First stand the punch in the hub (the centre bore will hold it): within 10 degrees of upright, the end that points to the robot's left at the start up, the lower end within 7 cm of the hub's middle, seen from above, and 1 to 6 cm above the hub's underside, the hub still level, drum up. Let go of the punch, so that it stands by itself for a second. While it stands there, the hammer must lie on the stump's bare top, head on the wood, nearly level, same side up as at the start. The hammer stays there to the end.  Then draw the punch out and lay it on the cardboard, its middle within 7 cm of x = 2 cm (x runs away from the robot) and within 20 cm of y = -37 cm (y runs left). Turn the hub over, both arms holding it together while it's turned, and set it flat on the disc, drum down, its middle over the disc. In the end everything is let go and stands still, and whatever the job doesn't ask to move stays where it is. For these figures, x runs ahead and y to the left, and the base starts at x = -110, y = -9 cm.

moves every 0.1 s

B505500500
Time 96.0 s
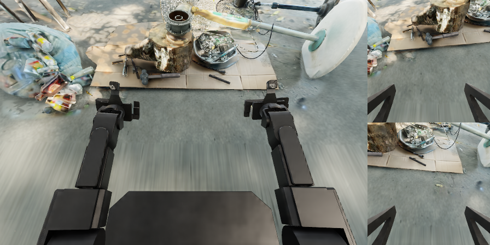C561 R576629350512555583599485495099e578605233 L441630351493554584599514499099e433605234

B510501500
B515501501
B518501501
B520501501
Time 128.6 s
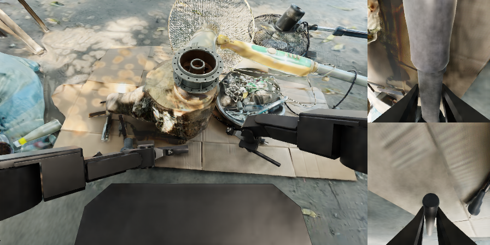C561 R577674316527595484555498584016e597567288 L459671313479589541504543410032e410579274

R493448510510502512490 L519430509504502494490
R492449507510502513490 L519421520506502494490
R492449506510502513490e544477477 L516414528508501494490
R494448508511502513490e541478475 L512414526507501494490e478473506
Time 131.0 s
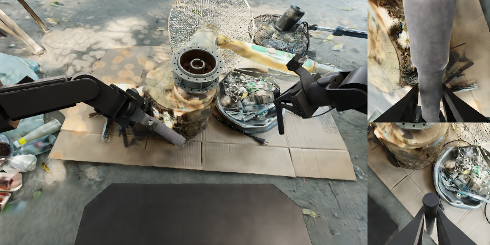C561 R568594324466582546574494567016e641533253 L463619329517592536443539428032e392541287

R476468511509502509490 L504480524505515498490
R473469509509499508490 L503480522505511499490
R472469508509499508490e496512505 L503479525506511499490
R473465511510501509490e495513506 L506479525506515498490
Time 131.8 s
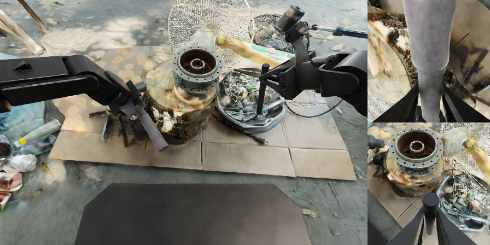C561 R552578332455564562580496561016e637541259 L462619336529592525421538452032e395533292

R474470505508499508490 L510478525506512498490
R474468508510501509490 L508479525505516498490
R477469508510500508490 L508480524505512498490
R474468506509499508490 L508479526506512498490
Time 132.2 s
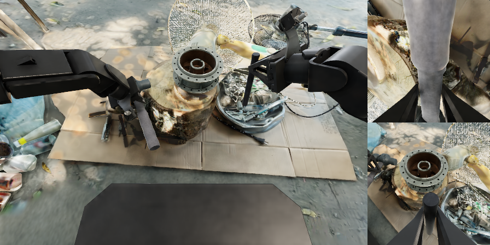C561 R544572335452555568581499559016e633546263 L462619340534592519414538467032e397529295

R477465509510501508490 L509479525506515498490
R476464508510500509490 L509479524505512498490
R479469505509499508490 L509479523505511498490
R485473505508500506490 L508479522506510498490
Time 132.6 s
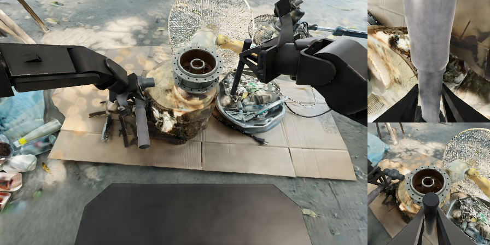C561 R536565338449545573582501557016e629550268 L462619343537592512410539482032e400527297

R487474505507501505490 L508479521506508498490e504493504
R488474504507500505490 L509479520505507498490
R489477502506499504490 L511478519505505497490
R493479502506500503490 L513478519506505497490
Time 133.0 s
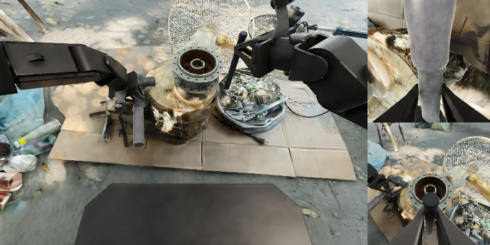C561 R533561339448540575583502556016e626552271 L461619345538592509409539488032e401527298

R493479502506500503490 L512478517506505497490
R492480502505499503490e495505504 L511479517505505498490
R492480502505499504490e494506505 L510478517505505498490
R494481502505500504490 L511478518506505498490
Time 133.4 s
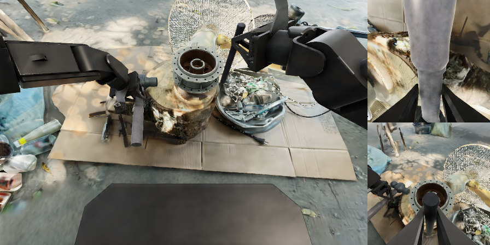C561 R530557340447536577583502556016e624553273 L462619345539592506408539493032e402527299

R497487501504500502490 L510477517506503498490
R498490500503500502490 L510478516506502498490
R499491499 L510478514505502497490
R499491499 L510478514505502497490
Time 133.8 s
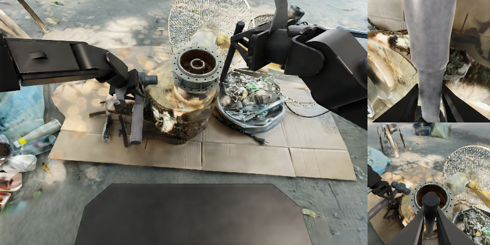C561 R530557341447535577583503556016e623554273 L462617347539592507408539494032e402526299

R499490499 L509482512505502498490
R499490499 L507489507503501499490
R499492499 L506495501
R499495499 L505498499
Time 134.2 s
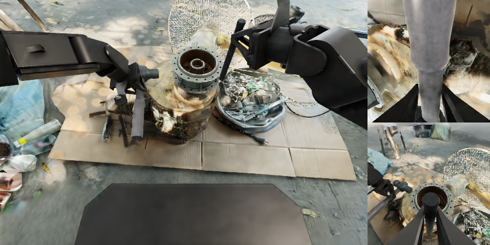C561 R530555340447534578583503556016e623554273 L464614350540591510409540496032e402524299

R499498500 L502499500
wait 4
B505502498
B510504496
B514505494
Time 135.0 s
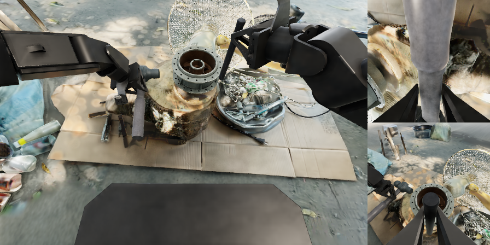C561 R529555340447533578583503556016e623554273 L464614350540591510409541497032e402524300

B518506493
B519506492
B519506492
B519506493
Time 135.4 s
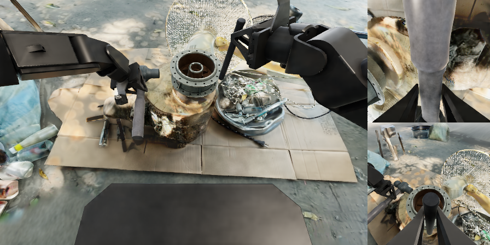C561 R529555340447533578583503556016e623554273 L464614350540591510409541497032e402524299

B519506493
B518506493
B518506493
B518506492
